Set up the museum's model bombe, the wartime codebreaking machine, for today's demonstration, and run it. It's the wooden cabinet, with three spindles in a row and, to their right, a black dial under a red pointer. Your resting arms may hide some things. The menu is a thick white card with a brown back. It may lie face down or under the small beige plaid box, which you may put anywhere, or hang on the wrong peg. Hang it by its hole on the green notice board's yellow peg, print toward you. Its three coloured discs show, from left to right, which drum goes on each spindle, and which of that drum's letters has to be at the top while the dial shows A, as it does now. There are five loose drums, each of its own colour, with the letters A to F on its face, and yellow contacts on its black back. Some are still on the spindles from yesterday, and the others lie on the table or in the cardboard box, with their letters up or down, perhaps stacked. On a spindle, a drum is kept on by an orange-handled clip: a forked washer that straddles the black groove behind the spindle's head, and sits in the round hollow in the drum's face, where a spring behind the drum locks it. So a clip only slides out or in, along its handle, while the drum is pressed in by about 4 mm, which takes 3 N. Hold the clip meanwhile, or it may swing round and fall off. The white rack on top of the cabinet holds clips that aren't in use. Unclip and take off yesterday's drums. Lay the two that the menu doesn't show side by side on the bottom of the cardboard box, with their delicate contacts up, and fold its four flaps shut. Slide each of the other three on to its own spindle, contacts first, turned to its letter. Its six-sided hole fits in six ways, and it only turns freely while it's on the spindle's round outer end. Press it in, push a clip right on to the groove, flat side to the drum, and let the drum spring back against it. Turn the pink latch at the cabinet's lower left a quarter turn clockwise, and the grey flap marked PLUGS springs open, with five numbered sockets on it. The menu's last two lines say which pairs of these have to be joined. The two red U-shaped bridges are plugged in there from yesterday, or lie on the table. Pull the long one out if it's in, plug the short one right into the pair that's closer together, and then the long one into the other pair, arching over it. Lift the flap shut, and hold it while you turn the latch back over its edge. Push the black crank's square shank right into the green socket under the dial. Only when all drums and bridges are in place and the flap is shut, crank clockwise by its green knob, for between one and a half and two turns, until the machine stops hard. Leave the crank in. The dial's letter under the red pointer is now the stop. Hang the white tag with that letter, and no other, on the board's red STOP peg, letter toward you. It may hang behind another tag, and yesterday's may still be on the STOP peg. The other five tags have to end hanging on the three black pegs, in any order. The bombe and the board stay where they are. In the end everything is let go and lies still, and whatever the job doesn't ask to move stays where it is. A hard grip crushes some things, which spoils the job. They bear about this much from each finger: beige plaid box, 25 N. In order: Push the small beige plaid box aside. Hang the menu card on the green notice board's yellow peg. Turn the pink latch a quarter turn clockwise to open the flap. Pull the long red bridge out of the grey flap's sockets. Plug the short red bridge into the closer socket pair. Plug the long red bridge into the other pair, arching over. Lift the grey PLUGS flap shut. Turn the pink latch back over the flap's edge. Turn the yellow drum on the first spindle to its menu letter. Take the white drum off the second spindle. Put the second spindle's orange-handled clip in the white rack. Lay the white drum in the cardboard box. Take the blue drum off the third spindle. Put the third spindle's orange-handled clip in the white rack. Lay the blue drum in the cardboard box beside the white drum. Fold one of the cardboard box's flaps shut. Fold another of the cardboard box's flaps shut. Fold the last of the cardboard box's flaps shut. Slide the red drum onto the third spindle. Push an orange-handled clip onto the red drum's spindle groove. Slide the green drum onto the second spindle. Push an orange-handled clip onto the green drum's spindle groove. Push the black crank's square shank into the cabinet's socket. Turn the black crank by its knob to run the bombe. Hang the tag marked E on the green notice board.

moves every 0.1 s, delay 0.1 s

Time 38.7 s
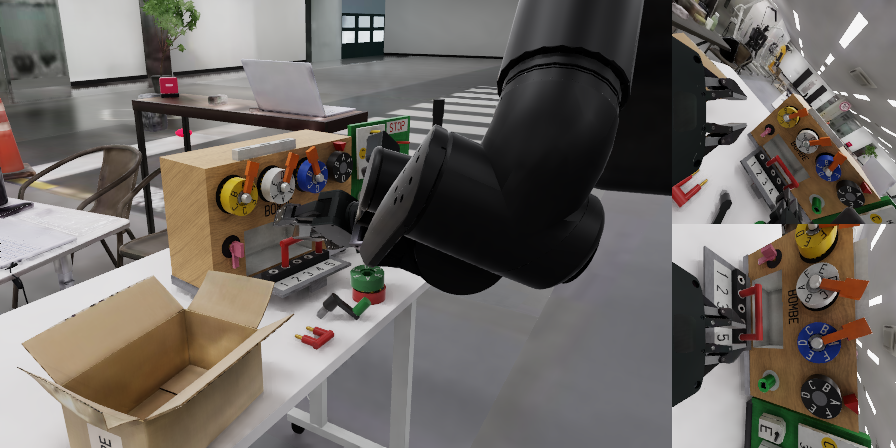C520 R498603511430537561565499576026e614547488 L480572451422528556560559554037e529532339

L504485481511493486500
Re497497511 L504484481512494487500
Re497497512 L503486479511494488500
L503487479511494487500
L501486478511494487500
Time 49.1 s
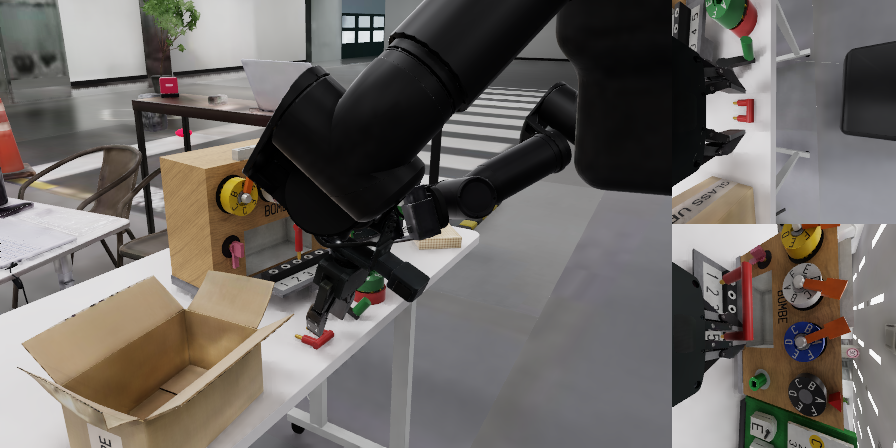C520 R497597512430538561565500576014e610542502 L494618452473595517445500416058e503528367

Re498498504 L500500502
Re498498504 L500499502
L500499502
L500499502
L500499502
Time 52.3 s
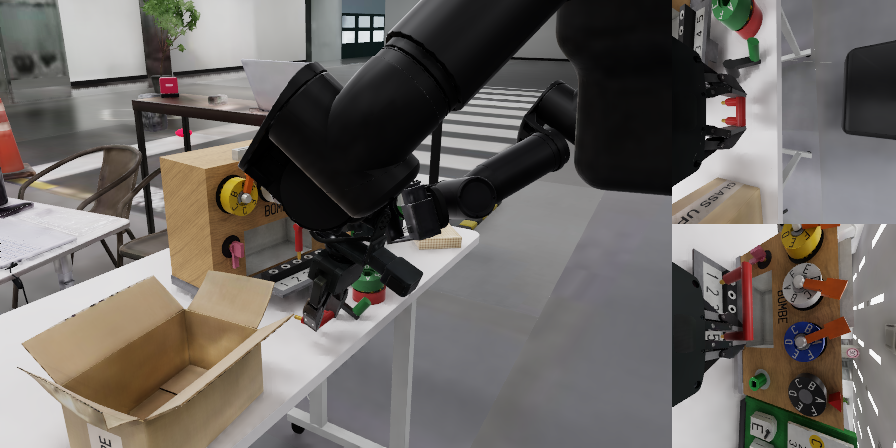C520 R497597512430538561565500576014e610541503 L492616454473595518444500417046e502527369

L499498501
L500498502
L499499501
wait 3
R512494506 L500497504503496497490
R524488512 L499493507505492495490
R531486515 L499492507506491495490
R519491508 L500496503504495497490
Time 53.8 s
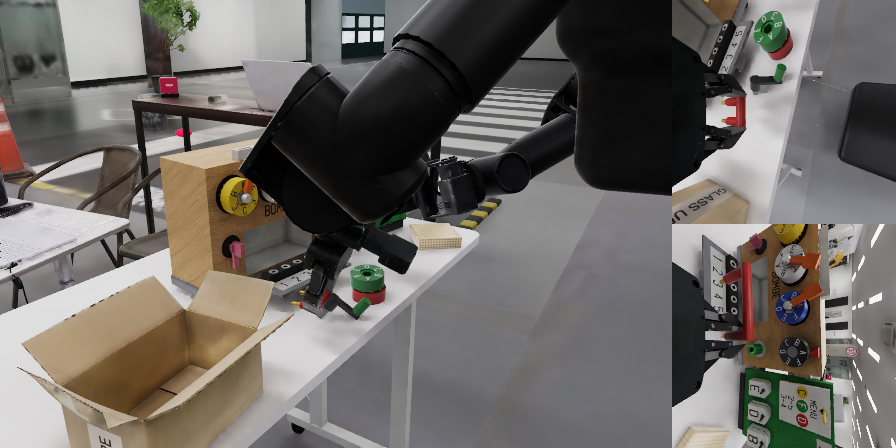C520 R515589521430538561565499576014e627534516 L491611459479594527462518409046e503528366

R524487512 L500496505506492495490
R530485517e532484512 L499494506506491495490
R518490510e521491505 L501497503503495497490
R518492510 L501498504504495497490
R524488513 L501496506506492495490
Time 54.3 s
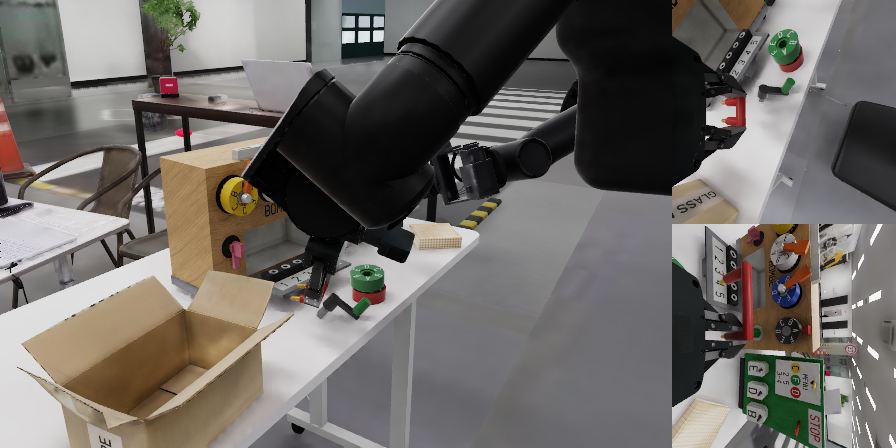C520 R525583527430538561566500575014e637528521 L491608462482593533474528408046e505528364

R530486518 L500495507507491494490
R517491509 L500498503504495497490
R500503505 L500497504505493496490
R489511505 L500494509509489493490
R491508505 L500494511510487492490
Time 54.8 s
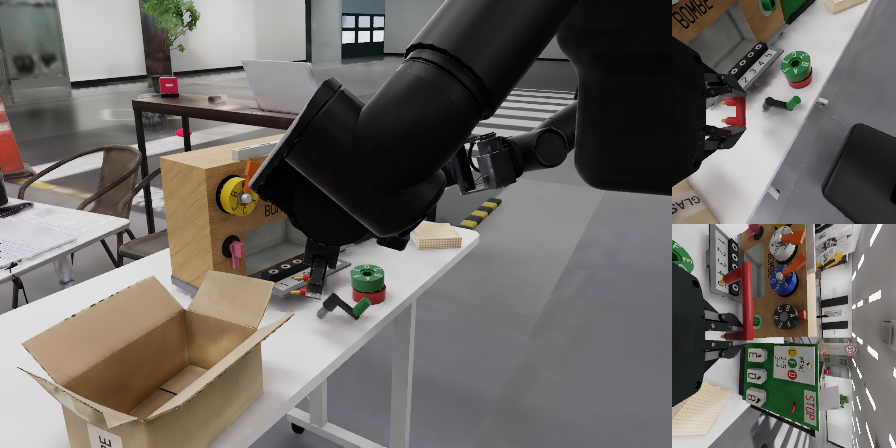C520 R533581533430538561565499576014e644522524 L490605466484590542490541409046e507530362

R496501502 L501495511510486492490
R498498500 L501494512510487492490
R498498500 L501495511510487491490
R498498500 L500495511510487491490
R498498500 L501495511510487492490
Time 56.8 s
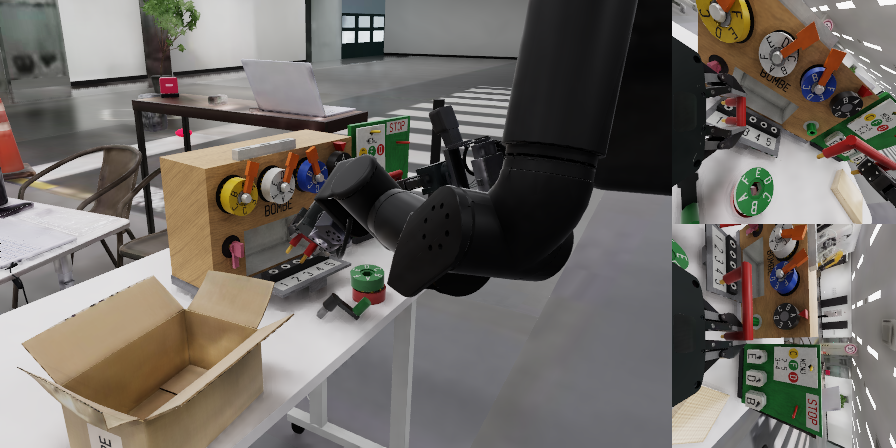C520 R531582534430538561565500576014e642524523 L485595491464552578580560497046e539548372

L500503510510486491490
L501504510510487491490e508502512
L500504511510487491490e503501512
L499504511509488492490
L500502513510487492490
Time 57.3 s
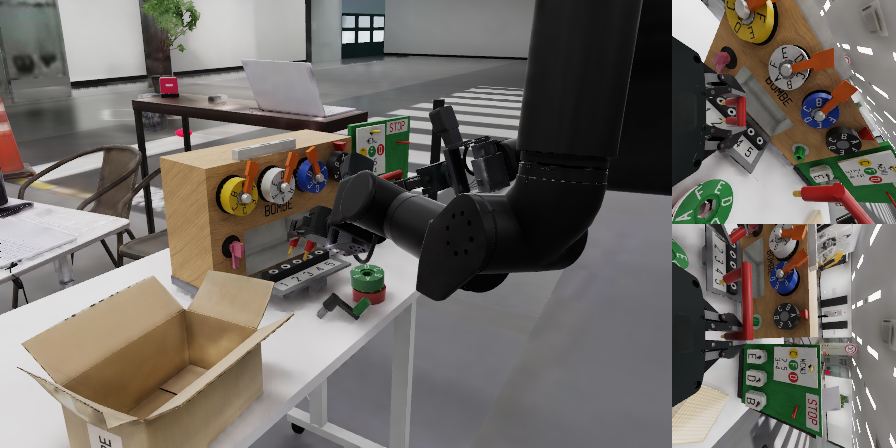C520 R531582534430538561565500576014e642524523 L483595497452543576585544528046e545550380

L500503512510487492490
L501505512510487491490e500499515
L500506511510487491490e496499514
L499504513509489493490
L500505512509489493490
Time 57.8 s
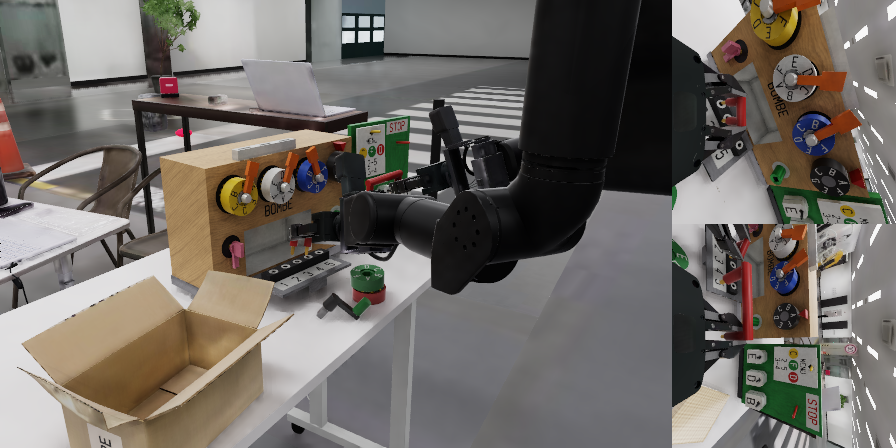C520 R531582534430538561565500576014e642524523 L482596502440537571580524556046e548550389

L500505510508490493490
L500504508506492495490
L500502509505494496490
L501503509505494496490
L500503509505493496490
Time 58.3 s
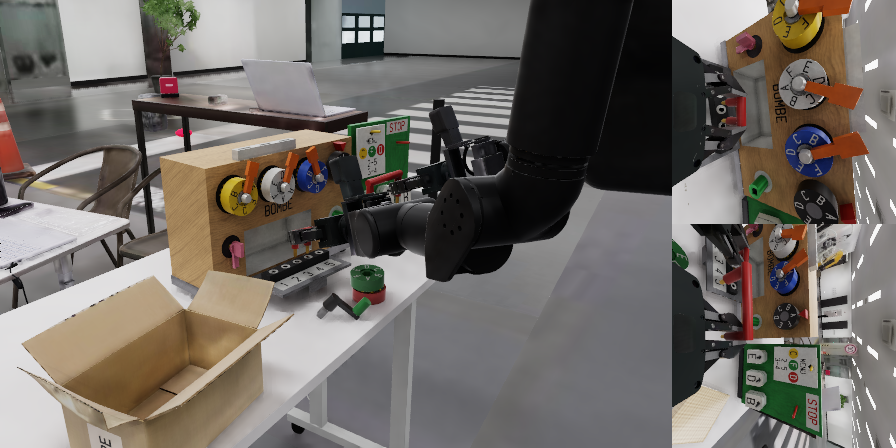C520 R531582534430538561565500576014e642524523 L481598506432535564570506571046e547549396

L501503508504495497490
L501500505
L502500502
hold
hold
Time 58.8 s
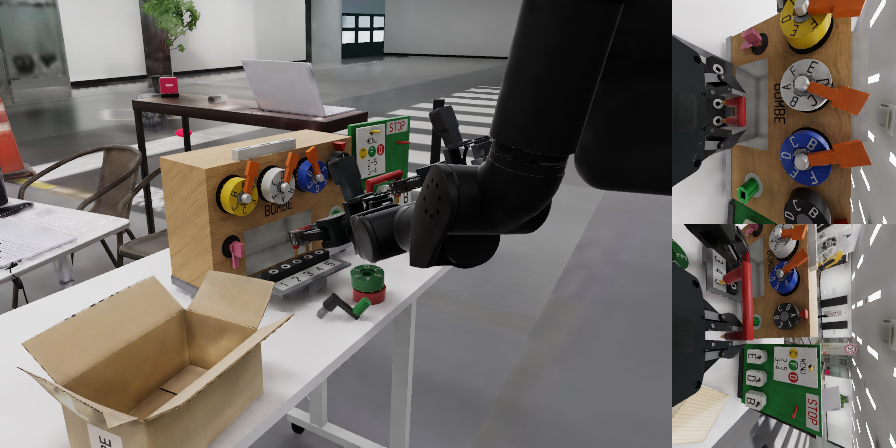C520 R531582534430538561565500576014e642524523 L481599508429534562566500575046e543547399

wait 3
L500503500
L500504500
L500505500
L501504500501501501490e487497500
L501505500e485497501
L499506501
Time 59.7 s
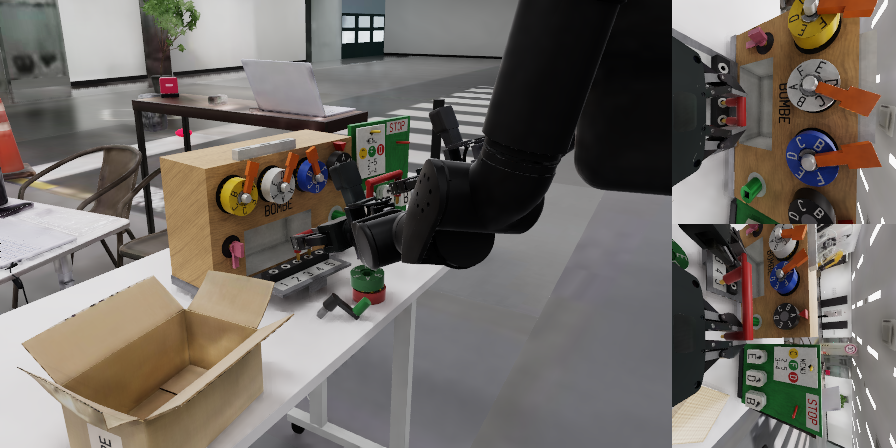C520 R531582534430538561565500576014e642524523 L482601508429534562566500575046e541547400

L499506502
L500507501
L500505500e494498503
L500502500e493498501
hold
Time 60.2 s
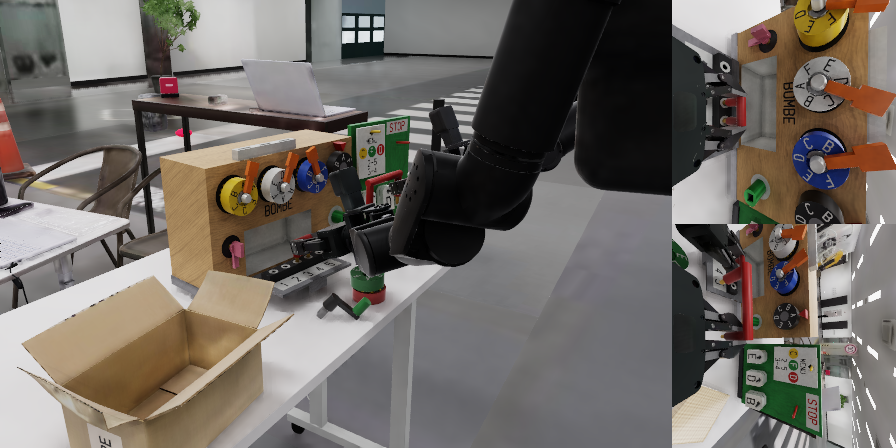C520 R531582534430538561565500576014e642524523 L481603508429533562566500575046e538546402

hold
hold
hold
L500503500499500499490
L500506500498500498490
L501507499498500498490
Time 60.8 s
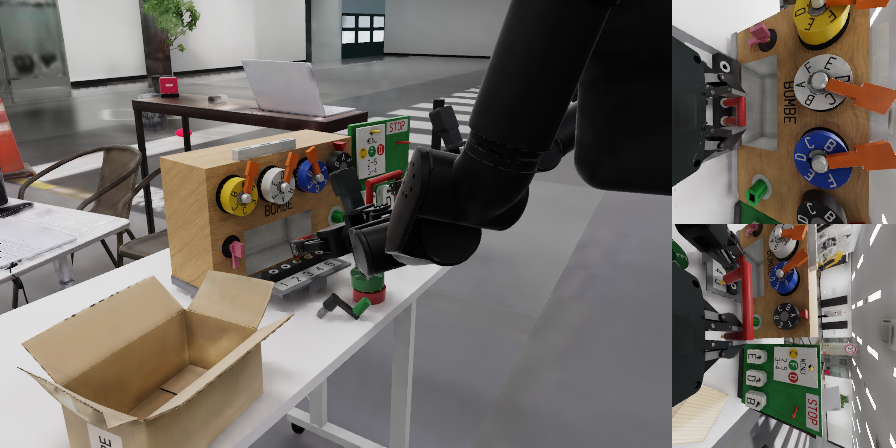C520 R531582534430538561565500576014e642524523 L481604508430534562566501575046e537546402

L501507499499500498490
L501508499e492497503
L502509498e491497504
L502507499
L502504499
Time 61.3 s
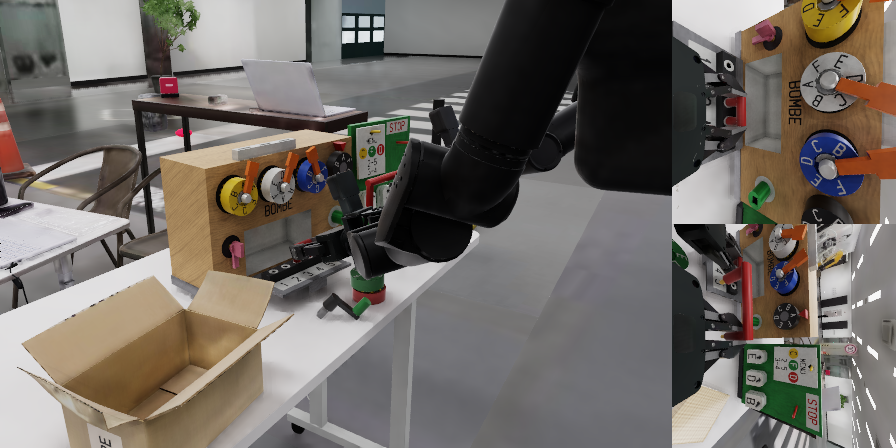C520 R531582534430538561565500576014e642524523 L481606508430536562566499575046e535545403

L502504499
L502504498
L502504498
L502504499
L502504499
L501504498
L501504499
L502504499
L502504498
L501504498
L501504499
L502504498499500499514
L502504498499500499512
L501500499500500500509
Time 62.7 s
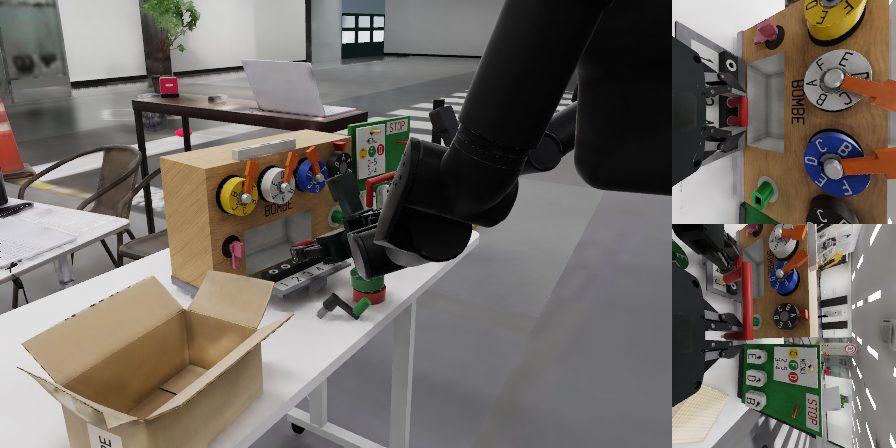C520 R531582534430538561565500576014e642524523 L482608508430537561566500575051e535545403

L499496501
L507492495e491501487
L515489488e490503475
L519488486
L521490483
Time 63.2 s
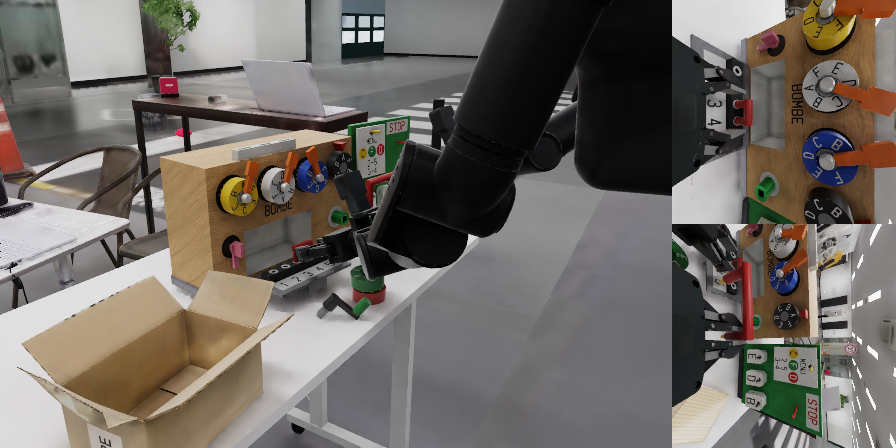C520 R531582534430538561565500576014e641524523 L485605504430537561566500575056e533545397

R487506495 L512491478
R474512490 L502490474
R468514488 L495490471
R479510492 L497493481
R479509492 L496492480
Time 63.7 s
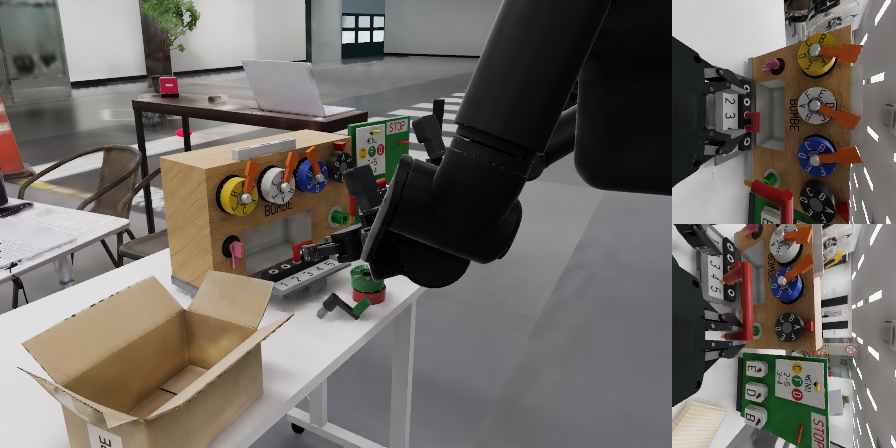C520 R522586530430538561566500575014e634530519 L488600493430537562566500575056e529546382

R473513490 L494489473
R468514487 L491488467
R479510492 L494492477
R478510492 L494492478
R473513491 L493489473
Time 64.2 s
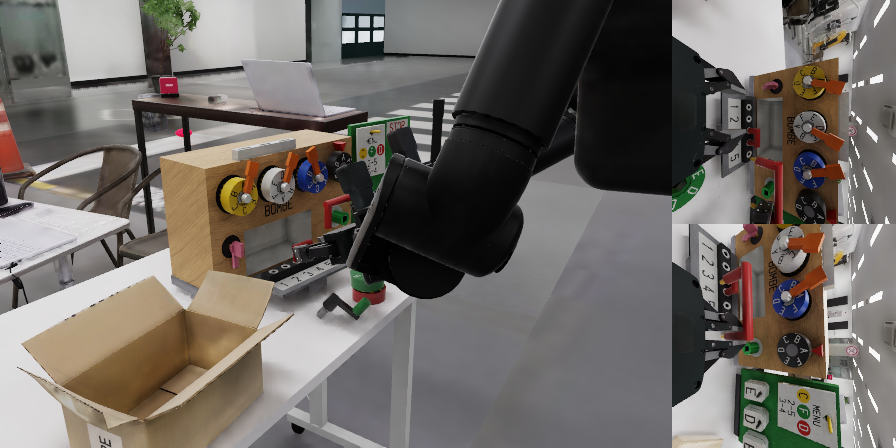C520 R510592526430538561566500575014e623536513 L485595481430537562566500575056e525543369

R469513487 L491488469
R479510492e481509482 L494492478
R483508493e485507484 L496493482
R485509496 L496492483
R485507495 L495493484
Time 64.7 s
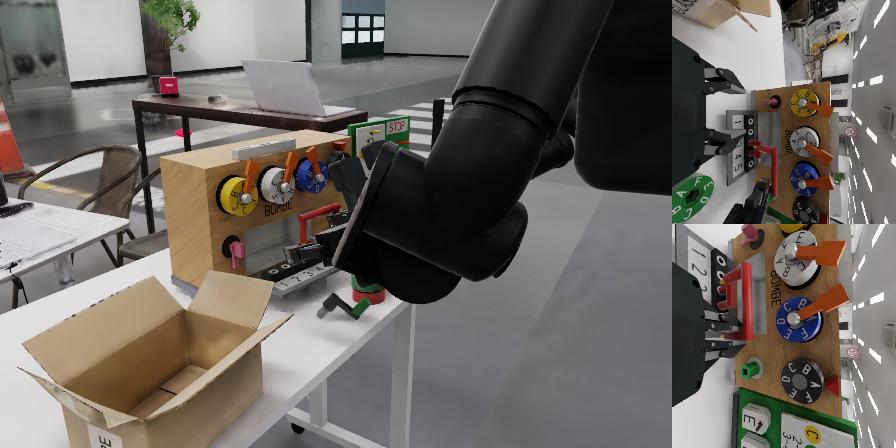C520 R498597521430538560565500576014e612540505 L482591470431537562566500575056e522539358

R487504497 L496494487
R490504498 L498495490
R492503498 L498496492
R493503499 L498496493
R493502499 L498496494
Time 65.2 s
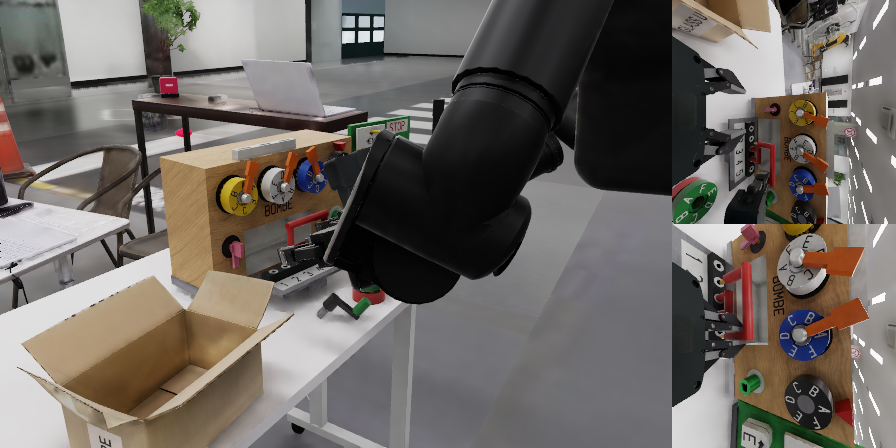C520 R492600519430538560565500576014e606541501 L481589464430537561566500575056e521536352

R494502499 L499496494
R494502498 L499496494
R496502499 L499497496
R498500500 L500498499
hold
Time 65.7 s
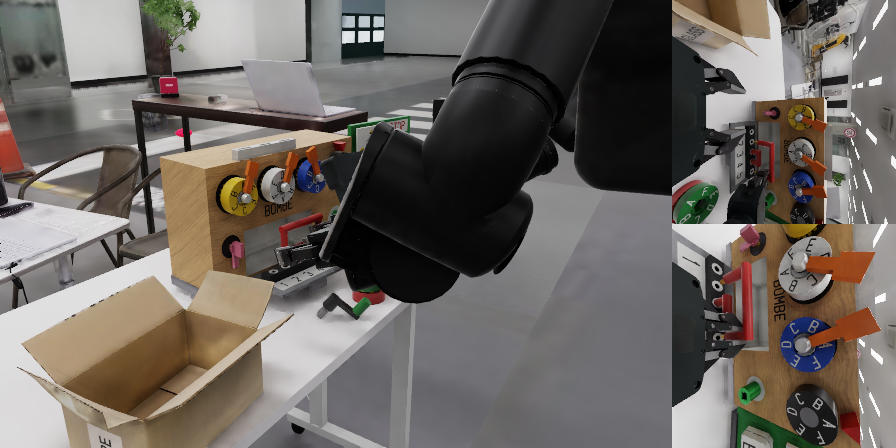C520 R490601518430538560565500576014e603542499 L480588461430537561566501575056e520534350

hold
L500498500
L500498501
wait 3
R501502501
R501504501
R501505500
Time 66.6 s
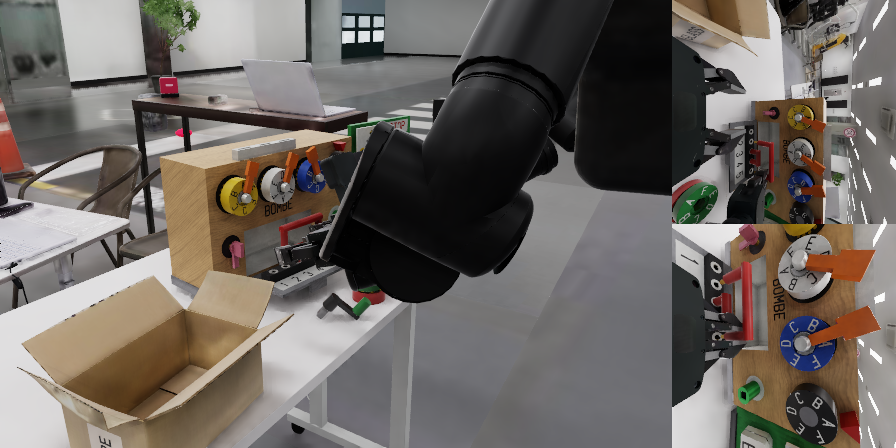C520 R490601519430538561566500575014e603542498 L480588461430537562566500575056e520534350

R501505499500500499490
R501507498
R500508498
R500508498
R501508499
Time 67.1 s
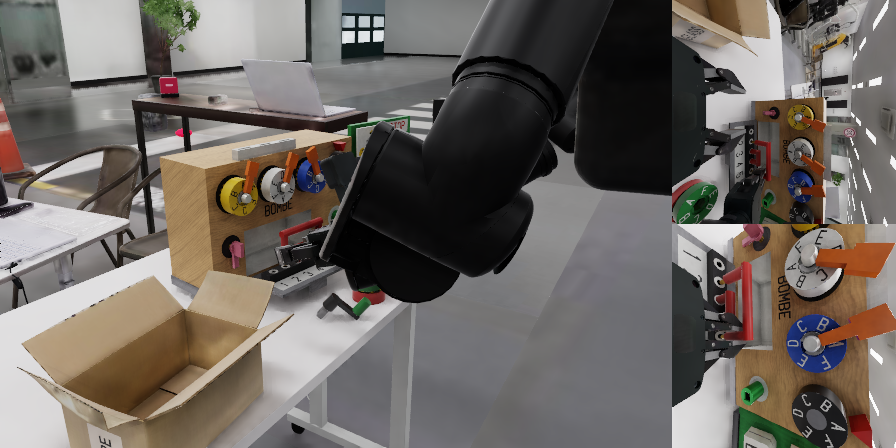C520 R490604519431538561566499575014e602542497 L480588461430537562566500575056e520534350

R501506499
R501504499
R501503499
R501503499
R501503499
R501503499
R501503499
R501503499
R501503499
R501503499
R501503499
R501503499
R501503499
R501506499
R501508499
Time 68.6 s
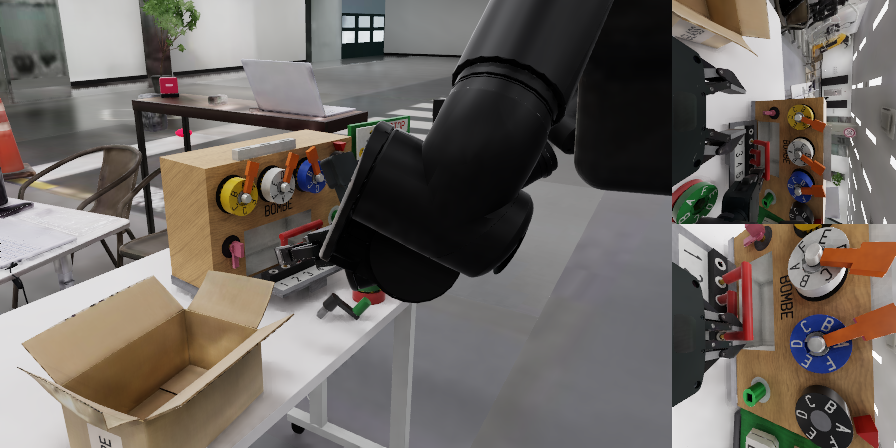C520 R490605518430537561566499575014e601542496 L480588461430537562566500575056e520534350

R501511499
R501509499
R501507499
R502507498
R502505498
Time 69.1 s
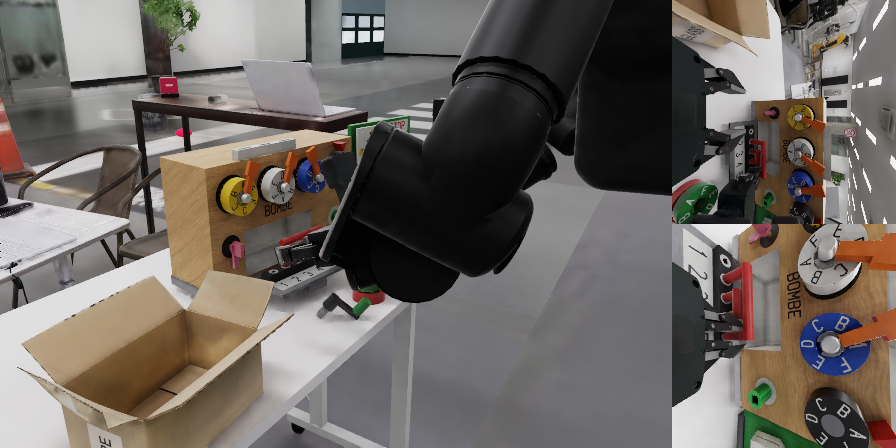C520 R490608518430538561566499575014e599542494 L480588461430537562566500575056e520534350

R501504498
R501503499
R502503499
R502503498
R502503498
R502503499
R501503499
R501503499
R501503499
R501502499
R501502499
R501503499
R502502499500501500514
R502502498500501500509
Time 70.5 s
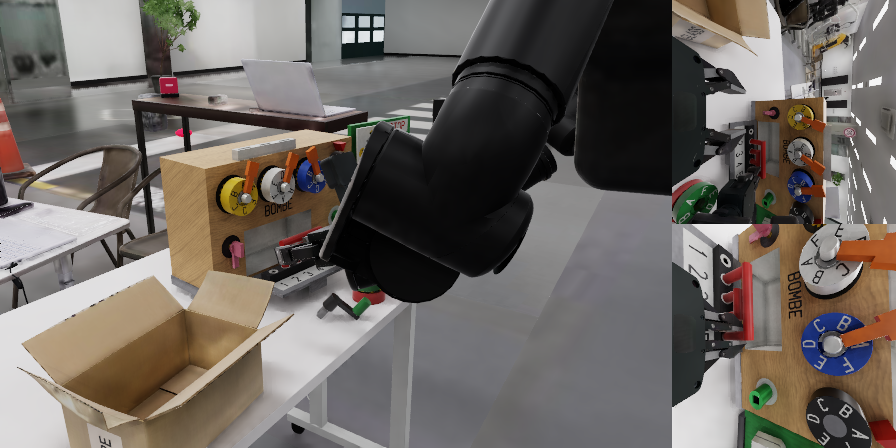C520 R490608518430538561566499575015e599542493 L480588461430537562566500575056e520534350

R502501499500500499506
R500500499
R507496493 L497502502495502506482
R514492487 L494503505490504512482
R516488484 L491504507489505513487
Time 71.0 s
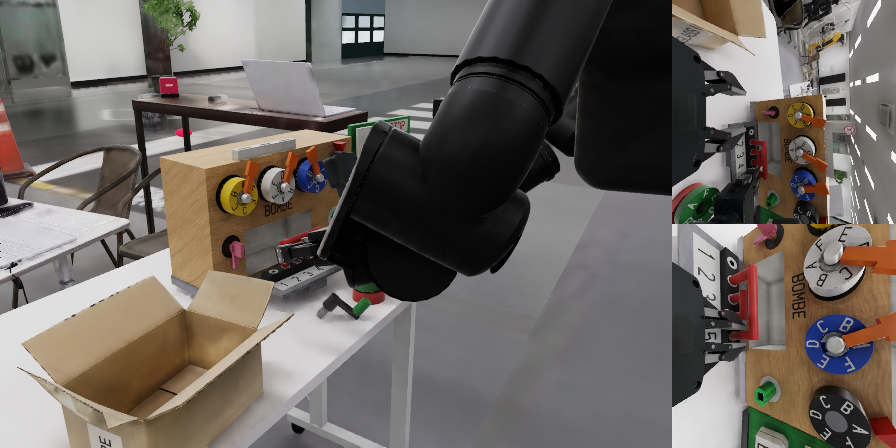C520 R493609516431539561566498575021e602543494 L479588462430536561568508573047e519534351

R516486485 L491503508489505513500
R515481487499495501478 L491503507489504514500
R515476489499491500478 L492504507489504513500
R515481494499487499489e526487536 L492505507489505513500
R514490494498484498500e524485534 L491503507489505514500
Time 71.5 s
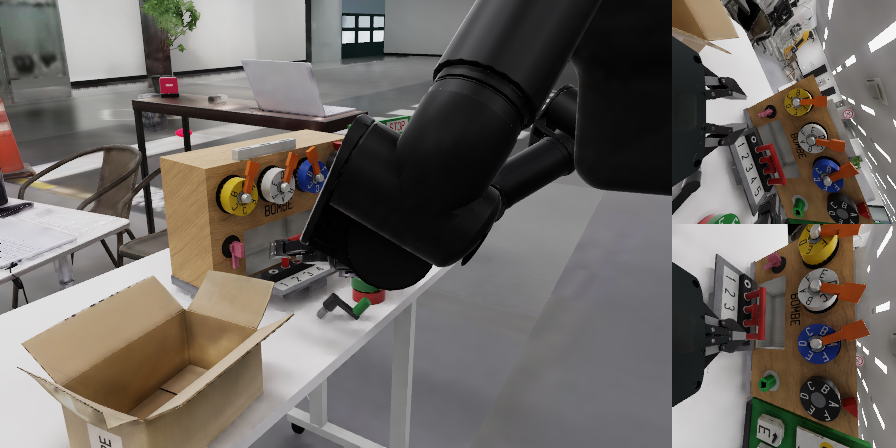C520 R501602509426541554559499581000e614542502 L476590466427531561568538562039e516534356

R513505496499483498500 L491504507489505513500
R512516496499484499500 L491503508490505513500
R512527497499487498500 L492503507491504512500
R511531499500489498500 L494503505491503510500
R508529499500491499500 L495503505492503509500
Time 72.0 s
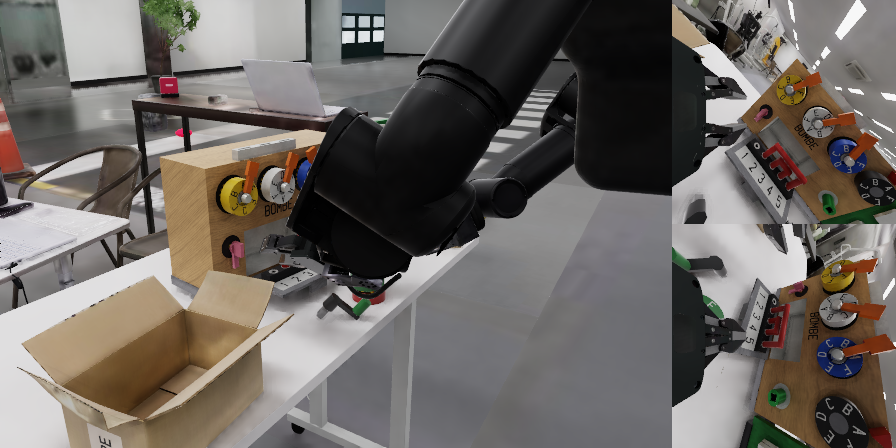C520 R508610506416546529533499594000e622537511 L471591469426526562561564547039e512534362

R504515500500496500500 L494503506492504511500e500503508
R501504498 L492504506490505513500e500503510
R499500498 L492505506489504513500
R500500498 L492505507489504513500
R500500498 L493504508489505513500
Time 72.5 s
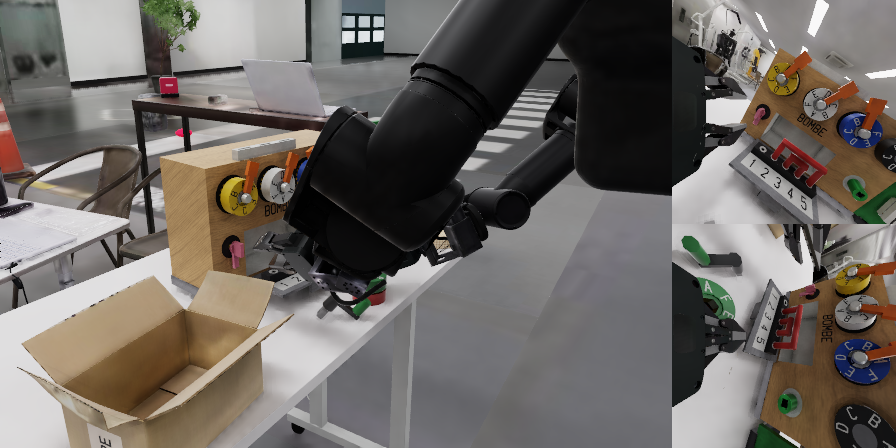C520 R510615506415547525528499596000e622538510 L468593473425520563548583530039e511535367

R500500498 L492504507489505513500
R500500498 L492504508489505513500
R500500498 L492504508489505514500
R500500498 L493504507490504513500
R500500498 L494504506491504510500
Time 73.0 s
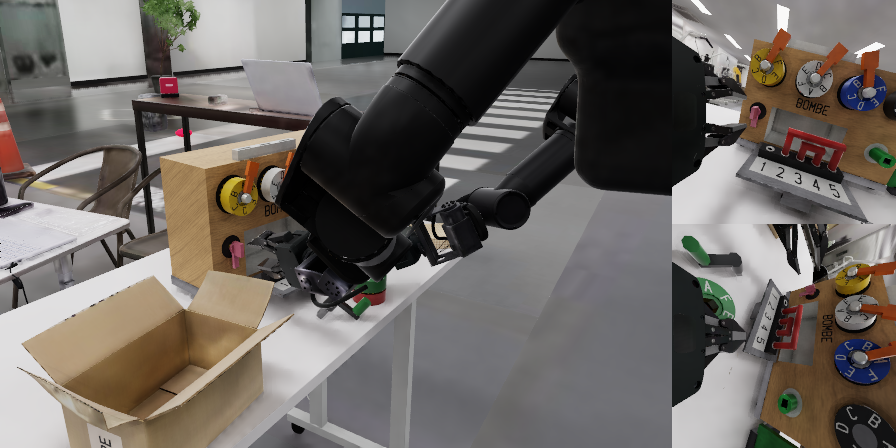C520 R510615506415547525528499596000e622538510 L464595476426515566528596509039e509534374

R500500498 L495503505492503508500
R500500498 L494502504493503509500
R500500498 L495502505493503509500
R500500498 L495503504493503509500
R500500498 L497502503495502506500
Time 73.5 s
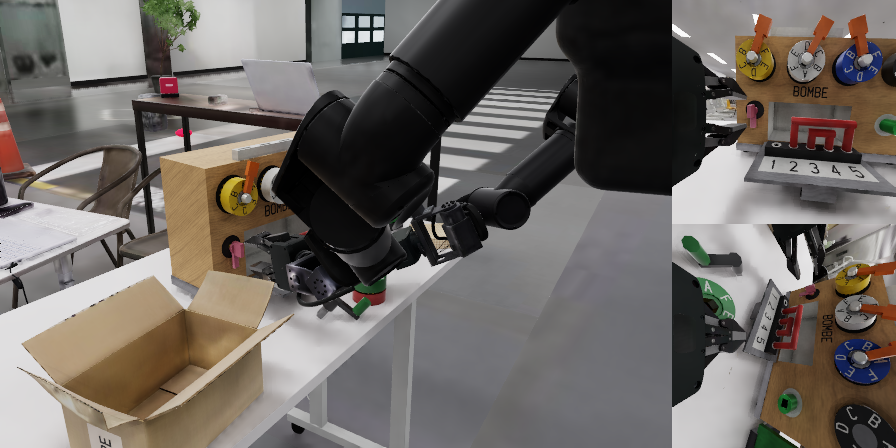C520 R510615506415547525528499596000e622538510 L461596479428513568512599494039e507534379

L498502500
R500500498
R500500498
R500500498
hold
R500500498
R500500498
R500500498
R500500498
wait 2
R500500498
hold
R498510500
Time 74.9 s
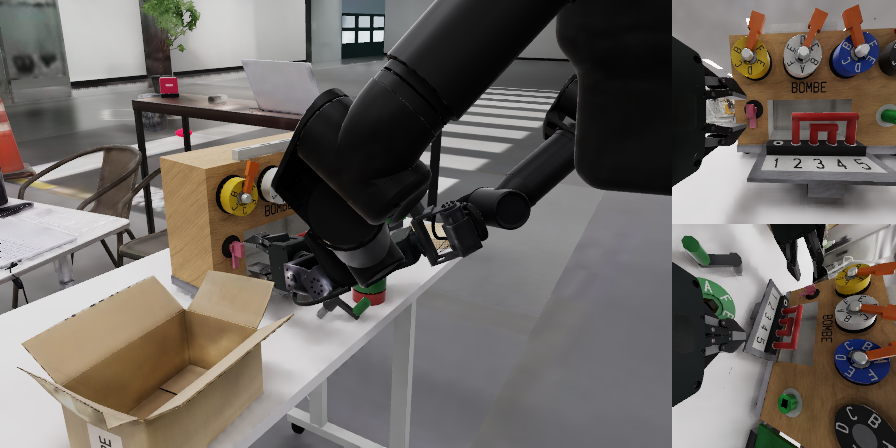C520 R510615506415547525528499596000e621538510 L461596479428513568509599491039e507533381

R496519501
R495522504
R500500500500500500500
R500500500500500500500
hold
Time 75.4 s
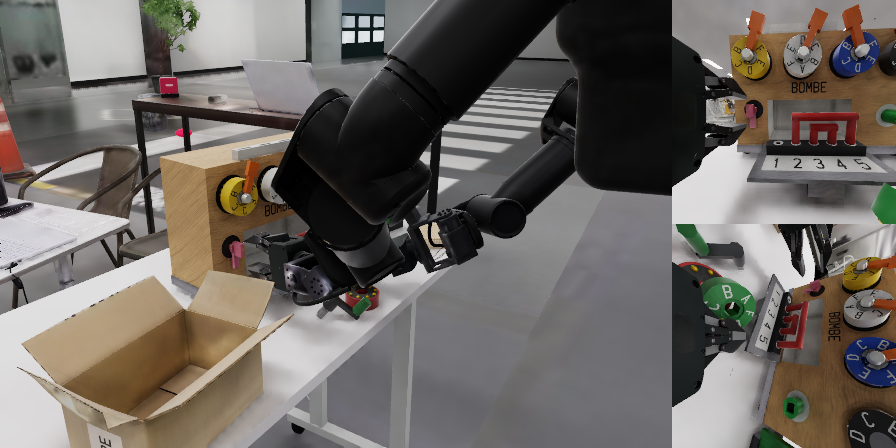C520 R508619507415546525528499596000e619540508 L461596479428513568509599491039e507533381

R498500501
R497496500
R497496500
R497496500
R500494500500496500500
R504492500499491499500
